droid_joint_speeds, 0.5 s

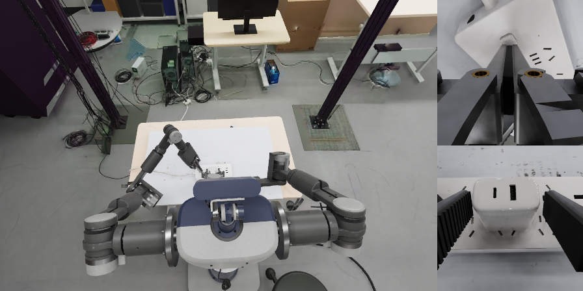R joints -42 107 6 -90 1 108 85, 425 32 66, 71 -1 -70, -2 -100 0, 58. L joints -123 -92 130 -92 -47 108 -117, 441 106 50, -21 -37 -90, 87 -49 0, 0. Camera -159 29 1236, 54 -3 -84, -6 -100 -1

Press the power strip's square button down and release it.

[-0.04, -0.01, 0.02, -0.01, -0.05, 0.00, -0.03, 0.20, -0.01, 0.04, 0.04, 0.01, -0.03, -0.05, -0.01, 1.00]
